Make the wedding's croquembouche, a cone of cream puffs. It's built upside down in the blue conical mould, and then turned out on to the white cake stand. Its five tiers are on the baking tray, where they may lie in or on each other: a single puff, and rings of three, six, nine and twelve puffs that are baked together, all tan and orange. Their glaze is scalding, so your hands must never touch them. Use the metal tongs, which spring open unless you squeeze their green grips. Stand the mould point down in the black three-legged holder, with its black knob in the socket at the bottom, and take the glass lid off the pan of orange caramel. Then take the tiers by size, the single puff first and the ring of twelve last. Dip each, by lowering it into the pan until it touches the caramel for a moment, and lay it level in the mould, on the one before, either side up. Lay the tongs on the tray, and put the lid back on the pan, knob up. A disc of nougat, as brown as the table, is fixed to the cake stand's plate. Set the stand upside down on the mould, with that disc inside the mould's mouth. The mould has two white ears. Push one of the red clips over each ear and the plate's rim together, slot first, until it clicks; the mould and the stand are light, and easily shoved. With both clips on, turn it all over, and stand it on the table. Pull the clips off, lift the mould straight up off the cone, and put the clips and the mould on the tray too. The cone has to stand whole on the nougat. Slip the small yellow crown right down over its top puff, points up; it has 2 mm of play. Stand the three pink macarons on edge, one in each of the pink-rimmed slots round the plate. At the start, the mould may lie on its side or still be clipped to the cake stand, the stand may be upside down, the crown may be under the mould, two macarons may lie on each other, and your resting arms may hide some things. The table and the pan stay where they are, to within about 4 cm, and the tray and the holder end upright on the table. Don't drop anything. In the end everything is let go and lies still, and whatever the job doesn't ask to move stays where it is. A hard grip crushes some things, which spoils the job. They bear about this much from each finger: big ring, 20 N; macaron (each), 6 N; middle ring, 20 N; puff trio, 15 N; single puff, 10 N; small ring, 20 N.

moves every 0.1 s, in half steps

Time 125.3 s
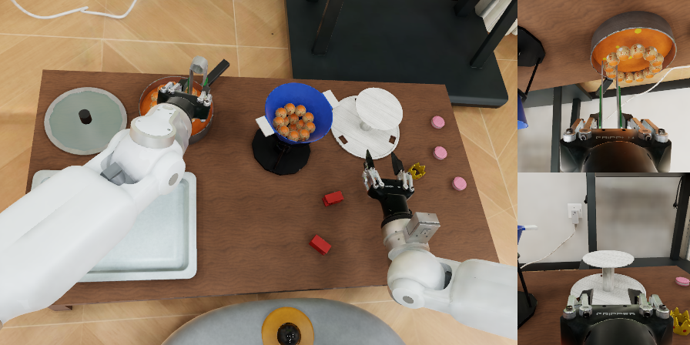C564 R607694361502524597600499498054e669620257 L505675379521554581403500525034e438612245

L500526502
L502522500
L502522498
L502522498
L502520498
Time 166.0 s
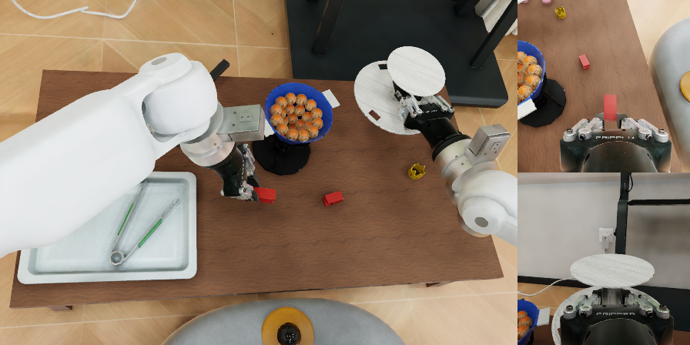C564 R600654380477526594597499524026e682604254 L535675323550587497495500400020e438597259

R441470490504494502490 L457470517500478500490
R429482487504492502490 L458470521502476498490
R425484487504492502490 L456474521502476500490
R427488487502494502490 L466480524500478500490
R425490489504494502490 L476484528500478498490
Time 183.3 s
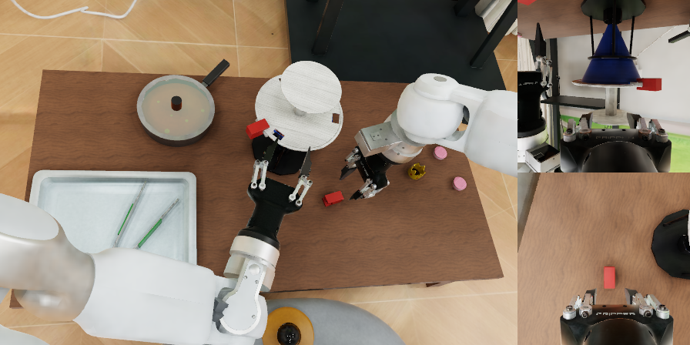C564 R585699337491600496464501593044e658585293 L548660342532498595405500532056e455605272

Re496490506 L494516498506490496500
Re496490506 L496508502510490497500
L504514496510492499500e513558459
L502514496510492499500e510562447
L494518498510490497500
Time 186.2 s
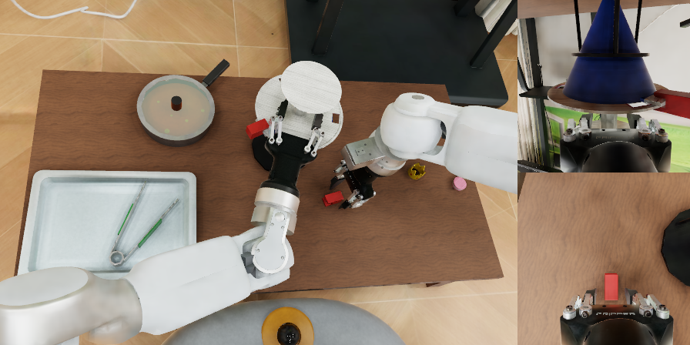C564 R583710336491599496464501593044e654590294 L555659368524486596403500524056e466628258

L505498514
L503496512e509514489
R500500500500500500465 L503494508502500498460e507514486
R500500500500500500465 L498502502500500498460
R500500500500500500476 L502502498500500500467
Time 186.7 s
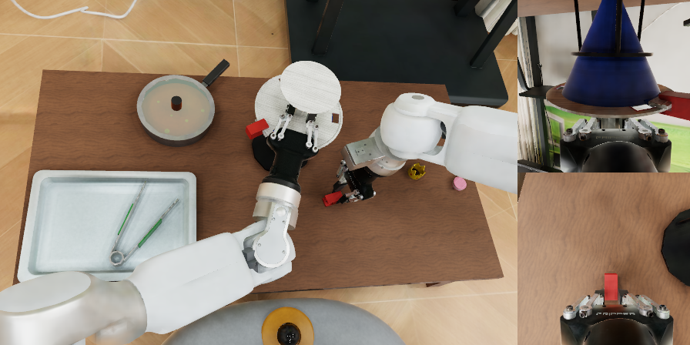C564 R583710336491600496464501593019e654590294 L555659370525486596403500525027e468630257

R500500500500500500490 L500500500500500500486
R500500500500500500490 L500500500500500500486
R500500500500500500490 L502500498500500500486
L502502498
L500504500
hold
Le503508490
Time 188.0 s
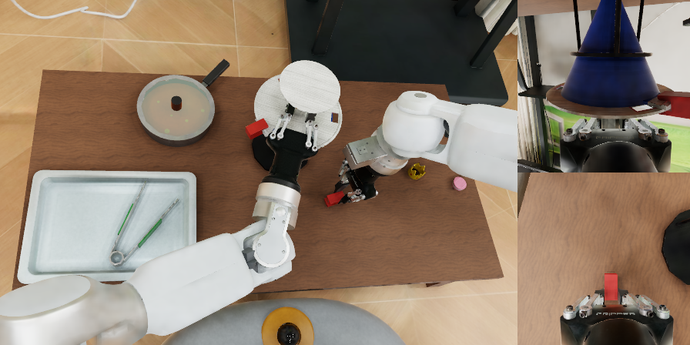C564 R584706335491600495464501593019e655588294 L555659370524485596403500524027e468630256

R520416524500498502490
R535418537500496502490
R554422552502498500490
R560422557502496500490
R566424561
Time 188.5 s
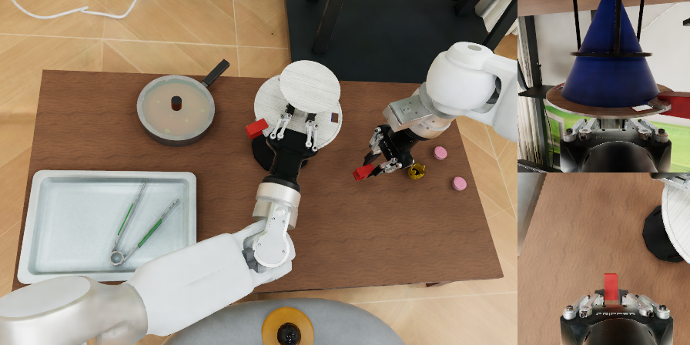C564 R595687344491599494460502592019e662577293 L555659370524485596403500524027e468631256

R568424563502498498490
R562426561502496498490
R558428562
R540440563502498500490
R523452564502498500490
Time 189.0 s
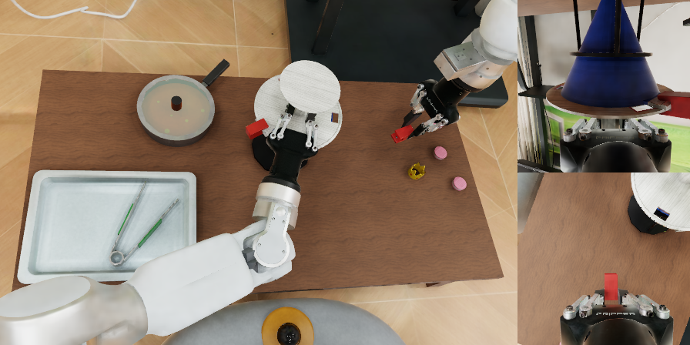C564 R608671359492600494456502590019e662569293 L555659370524485596403500524027e468631256

R491468564502496500490
R471480564500496500490
R454494557500496502490
R446506552
R449512542500498500490e425498537
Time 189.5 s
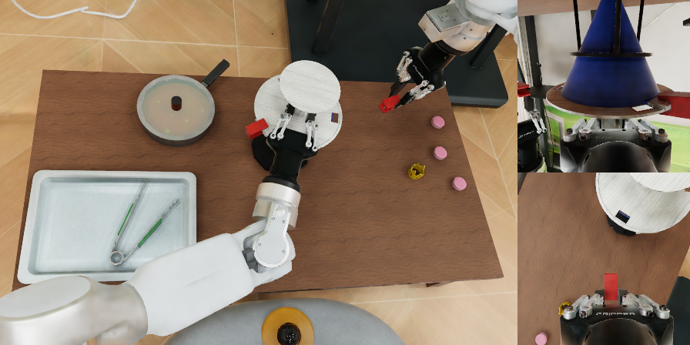C564 R600668373491599494454501589019e648570301 L555659370524485596403500524027e468631256

R445512540e421496534
R455510541500496496490
R459510533
R466510524
R479506515
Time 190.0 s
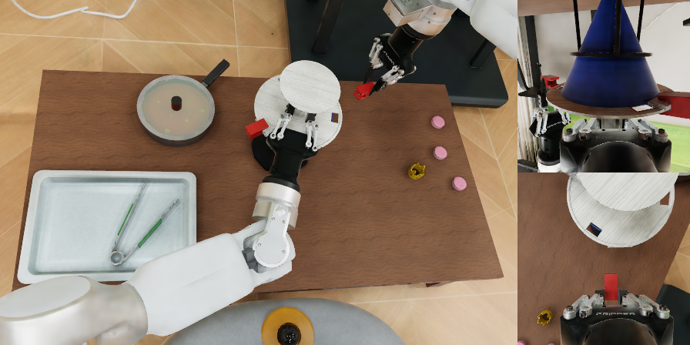C564 R590671381492600494452501588019e632571307 L555659370524485596403500525027e468631256

R480506505
R478506500
R476506498
R478504498e486488503
R480502497e488486503
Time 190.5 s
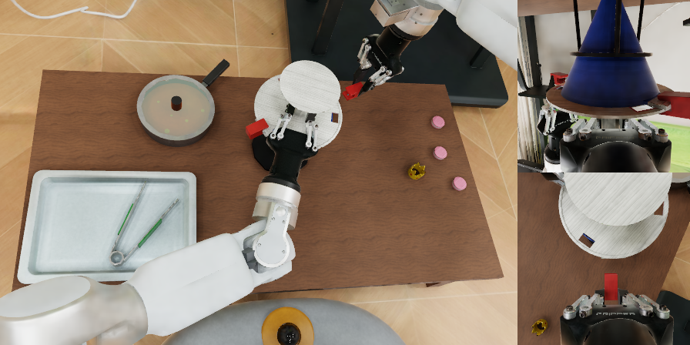C564 R585672381492599494452501588019e628572308 L555659370524485596403500525027e468631256

R490502499502498498490
R484502499
R486502497
R490502497
R494502498
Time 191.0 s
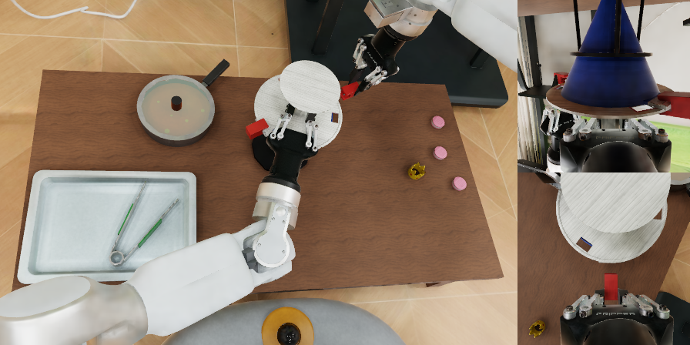C564 R583673381492600495452501587019e627571308 L555659370524485596403500525027e468631256

hold
hold
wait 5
R496502502498496500490
R492504505498494500490
R492502501
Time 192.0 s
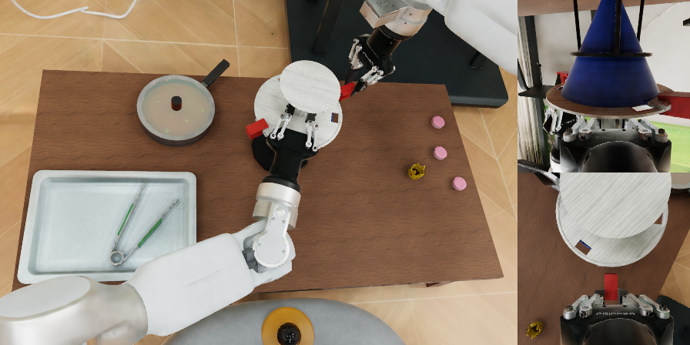C564 R581673381492599493449502586019e624572309 L555659370524485596403500525027e468631256

R492500497
R490500493
R488498493
R486498493
R488498495
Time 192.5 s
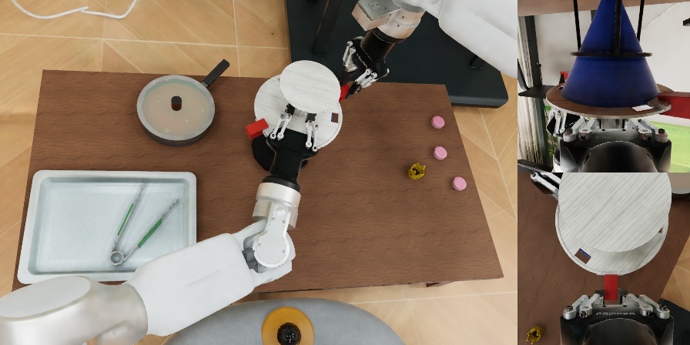C564 R578673379492599493449502586019e624571309 L555659370524485596403500525027e468631256

R490498495
R488498493e500486502
R487500491e498486502
R492500493
R494500496
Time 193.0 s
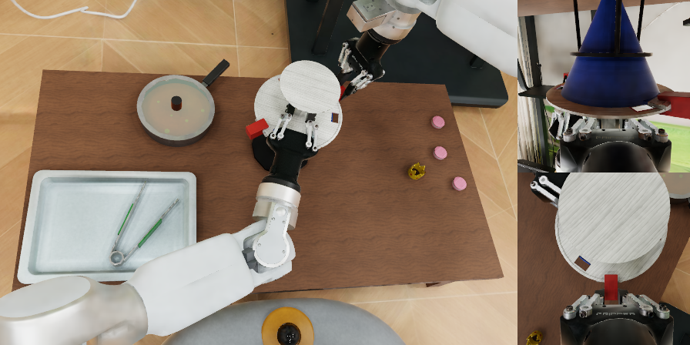C564 R576673378492599494449502586019e624570309 L555659370524485596403500525027e468631256

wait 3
R496500498
R496500498
R496500498
R496500498
R496500498500500502516
R496500498500500502516
R500500500500500500512
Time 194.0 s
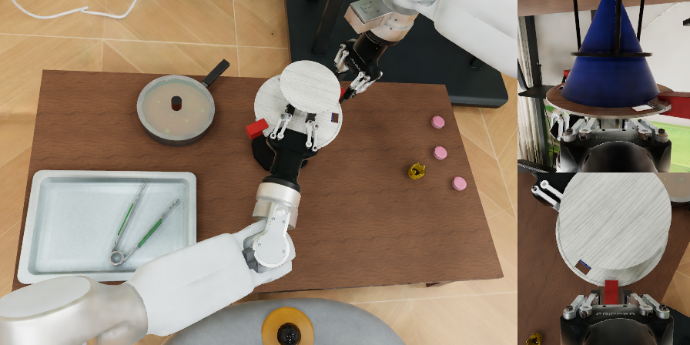C564 R574673377492599493449502586032e624569309 L555659370524485596403500525027e468631256

R506500504
R506500502
R504500502
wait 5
R512474507
R523450512
R515458513
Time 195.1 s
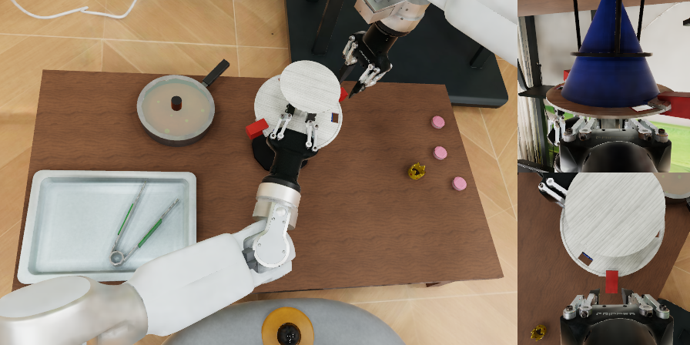C564 R578668379492600494449502586034e626567309 L555659370524485596403500525027e468631255

R502484506
R509498493500504502500
R519496485500508504500
R544492477502516506500 Le503512484
R558488472501522508500 Le503512482
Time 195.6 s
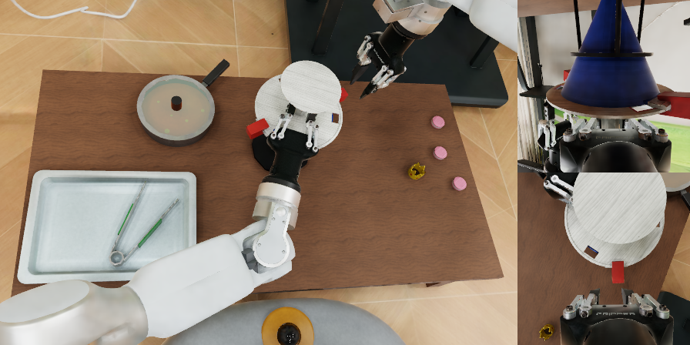C564 R584667376489599495457499590034e635565306 L555659370525485596403500525027e468631254

R565488467499522508500
R538490477500512506500
R536492477502512506516 L500490498
R546490471501520508516 L500478498
R567490467501524508511 L500468500
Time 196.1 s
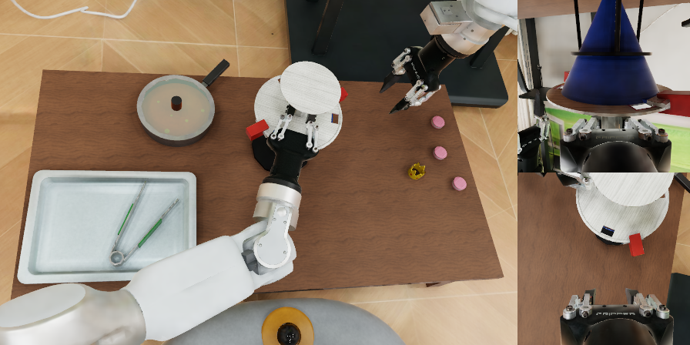C564 R598665370483599499474497596047e654562298 L555659369524488596403499524027e467632253

R540492479502514506500 L500468502e495504490
R536494477502512506500 L502456504e495502492
R546496471501518508500 L498448506
R567498467501524508500 L500440506504500496490
R540500479500514506500 L499450508506500496490
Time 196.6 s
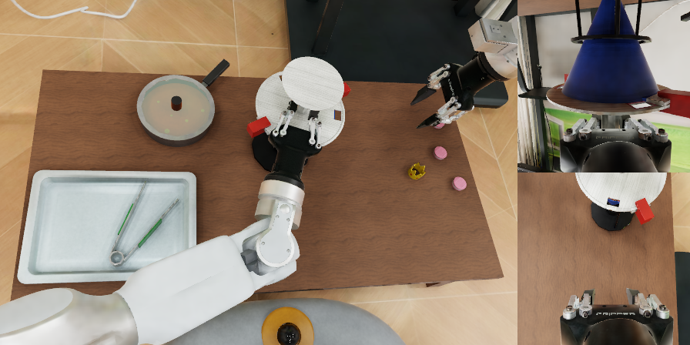C564 R611664364478597503490494599049e670562287 L555654368524489596403499524027e465631252

R536502479500514506500 L501440508506500496490
R546506473501520508500 L499430508
R567512467501524508500 L501416508506502496490
R538508477500514504500 L501434508506502496490
R534510478500514506500 L500438506506500498490
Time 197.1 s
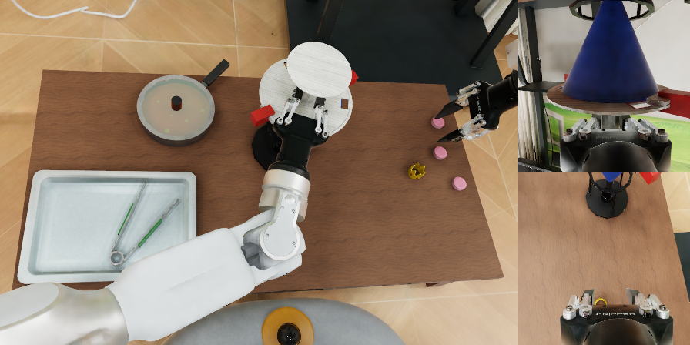C564 R622666359473596508505493600049e680563276 L555645369524489596403499525027e462629253

R544516473501518508500 L500432504506500498490
R569524467501524508500 L500416506506500496490
R538516477500516504500 L501434508506500496490
R536516477500514504500 L502442504507502492490
R542520475501518508500 L502448500503502488490
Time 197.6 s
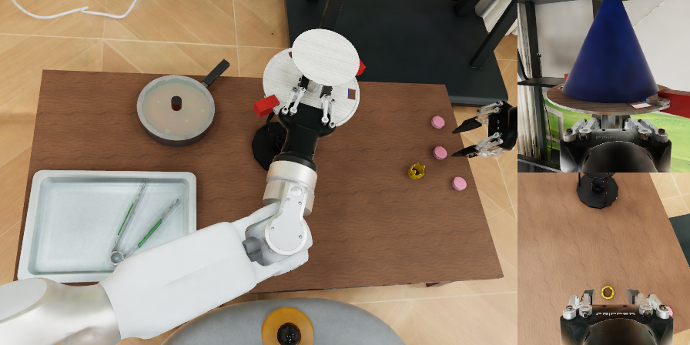C564 R634671353470594514522493597049e687565265 L555637369524489596403502525027e460627254

R565528467499524508500 L504438498503504486490
R540518477500516504500 L504446500505504490490
R536516479502514506500 L502454500503502488490
R544520473501518508500 L504456496499504482490
R567528467500524506500 L507452492500506478490
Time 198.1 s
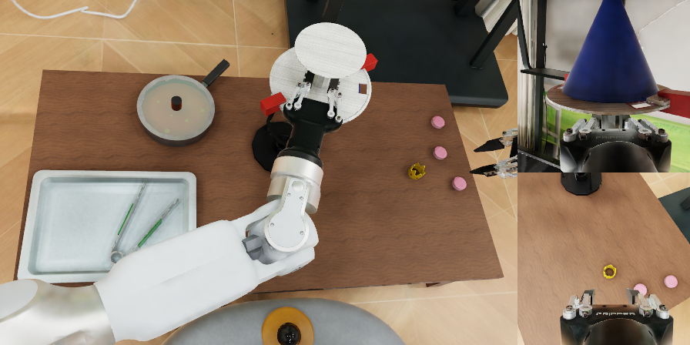C564 R648676347468592520539493592049e692567254 L557631367526490596405514527027e458626253

R540520477500516504500 L502458496503504486490
R513508489 L504460494499504482490
R494500498 L507458488494506469490
R494500500 L511450483494508466490
R494500500 L509448485496508466490e502518472
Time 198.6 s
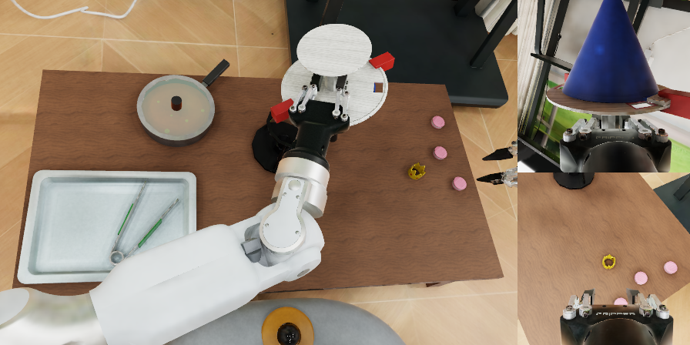C564 R651678345468592522544494590049e693567251 L559628364529492595411536530027e458627250

R496498500 L507450486496508466490e506522468
L505454486494506466490
L507450484494506466490
L509448485494508466490
L509446485496508466490e515526463
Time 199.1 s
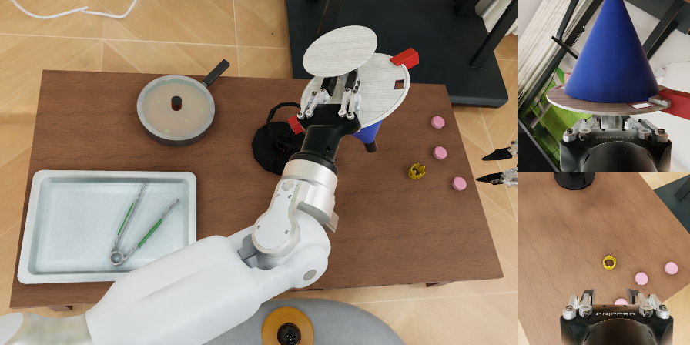C564 R651678345467592522543494590049e693567251 L562623360534493594428563530027e459631244

L505448486496506466490e519532455
L501454486493506463490
L501450486494506466490
L501446486496506466490e521524463
L503450486496506468490e529530456
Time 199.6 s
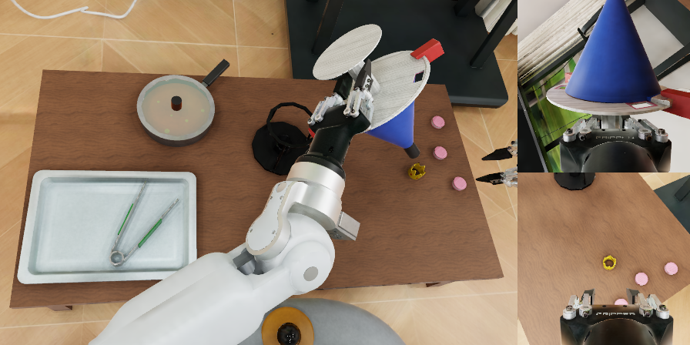C564 R651678345467592522543494590049e693567251 L565618355538493592452584526027e462637235

L497460492499502480490
L494460496501502482490
L498460494500504478490
L499458492500502478490e526520472
L494464498503500486490e528520472
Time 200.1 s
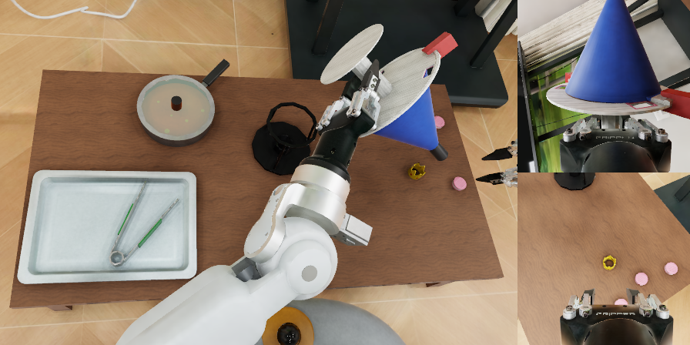C564 R651678345467592522543494590049e693567251 L567615352540492591467592523027e467641229

L494468498501500486490
L492466497499500482490
L497460492499502480490
L494462496501502484490
L492466499505500492490e515508487
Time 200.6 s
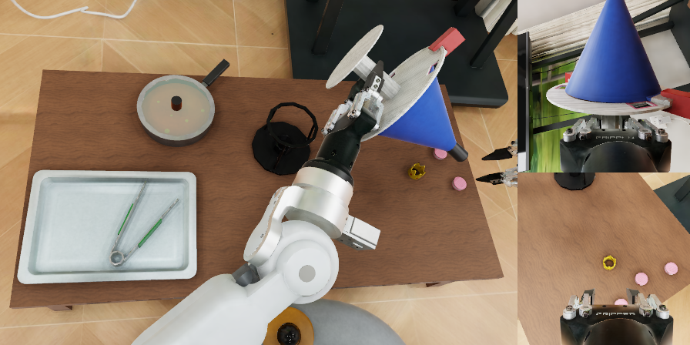C564 R651678345467592522543494590049e693567251 L568614351542491590479596519027e469643225

L490470503506498496490e513508491
L490474503506498496490
L490474503506498498490
L490476505
L492480503
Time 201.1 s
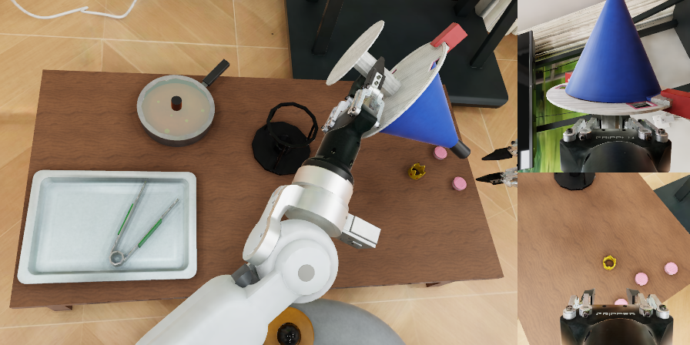C564 R651678345467592522543494590049e693567251 L567611351541489590480596520027e471644224

L496486502
L498492500
L498494500
L498496500
hold
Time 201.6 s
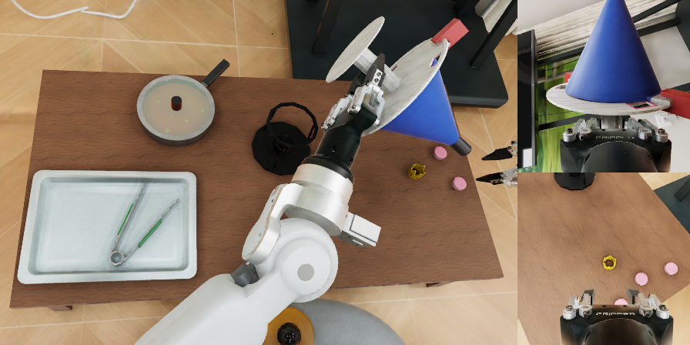C564 R651678345467592522543494590049e693567251 L567610351541488590480596521027e471644224

hold
L504494494495502486490
L509488487490506473490
L511488481488508469490
L509490483488508469490
L509492483486508469490
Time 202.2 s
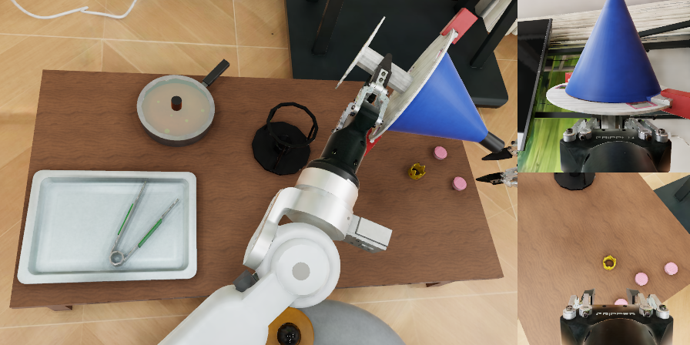C564 R651678345467592522543494590049e693567251 L568607348543486589505599513027e475646220

L509494483486508471490
L509494483488506471490
L509496483488506471490
L511500483486508471490
L511500483486508471490e507502482
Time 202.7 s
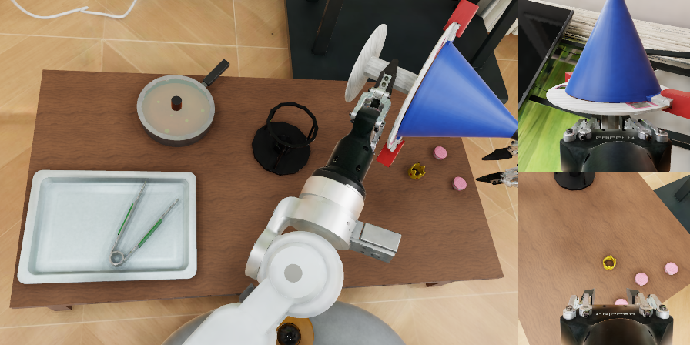C564 R651678345467592522543494590049e693567251 L570605344544485588532595501027e480648213

L509502483486506471490e503500486
L511506483488508471490
L513512483486508471490
L509514487486506473490
L509516487486506473490e501500484
